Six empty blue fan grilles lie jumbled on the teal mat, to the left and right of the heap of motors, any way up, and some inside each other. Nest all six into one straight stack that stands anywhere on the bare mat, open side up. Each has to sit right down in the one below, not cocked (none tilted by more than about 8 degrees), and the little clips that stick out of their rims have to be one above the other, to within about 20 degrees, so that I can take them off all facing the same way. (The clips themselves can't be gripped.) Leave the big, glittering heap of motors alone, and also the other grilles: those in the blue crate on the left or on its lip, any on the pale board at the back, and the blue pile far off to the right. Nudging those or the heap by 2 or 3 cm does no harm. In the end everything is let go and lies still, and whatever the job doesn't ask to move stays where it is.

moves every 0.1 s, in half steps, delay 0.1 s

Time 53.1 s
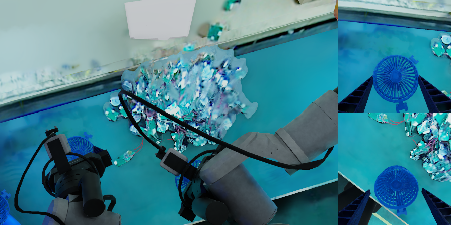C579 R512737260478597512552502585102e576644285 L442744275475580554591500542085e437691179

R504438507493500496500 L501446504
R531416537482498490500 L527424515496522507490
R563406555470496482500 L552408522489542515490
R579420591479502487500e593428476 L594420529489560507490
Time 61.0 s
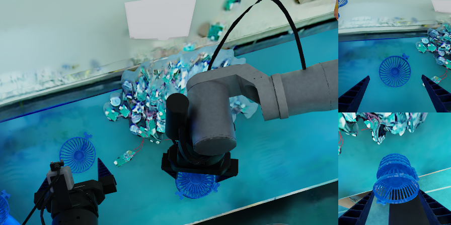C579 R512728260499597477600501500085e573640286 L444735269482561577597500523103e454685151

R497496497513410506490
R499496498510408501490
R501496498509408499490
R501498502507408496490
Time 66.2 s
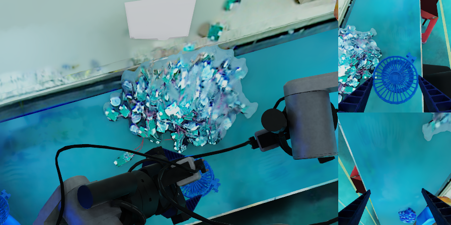C579 R574725289526596509467499594102e605621276 L512722261566571525536499407085e428688195

L506508500502506499490
hold
hold
hold
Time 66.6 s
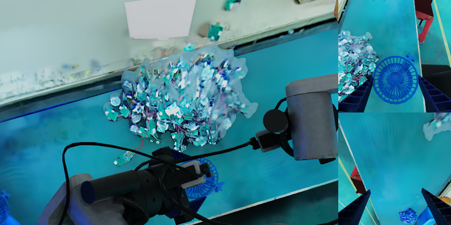C579 R574725289525596509467499594102e606622275 L513723261567570523533500406085e429688195

L498512499498500499490
L496526501
L496536499
L499536498498500501490
L499524498
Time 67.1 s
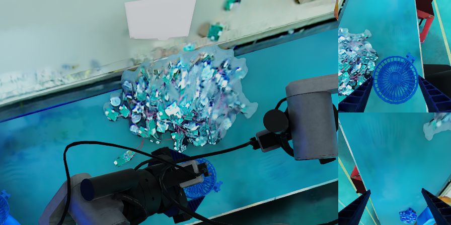C579 R574725289525596509467499594102e606622275 L512728261567570523533499406085e429688194

L500512500
L502504501500500500520
L502502499500500500520
L502500499500500500514
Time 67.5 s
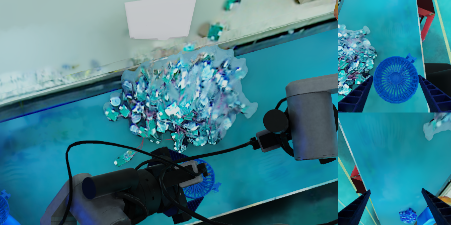C579 R574725289525596509467499594102e606622275 L512730261567571523533499406095e429688194

hold
hold
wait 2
L501496498
L501492498
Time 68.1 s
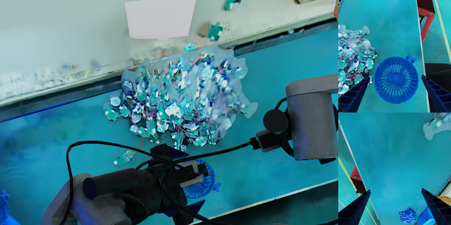C579 R574725289525596509467499594102e606622275 L512730261567571522533499406103e429688194

L500474500
L499456502
L498436506
L499428504
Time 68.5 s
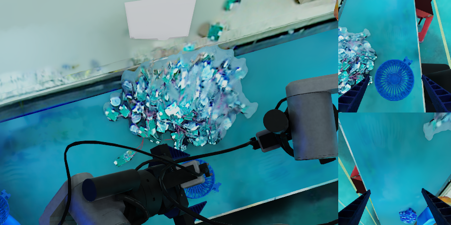C579 R574725289525596509467499594102e606622275 L512724260567571522533498406103e429688196

L498446506
L499468504
L499488502
L499494504
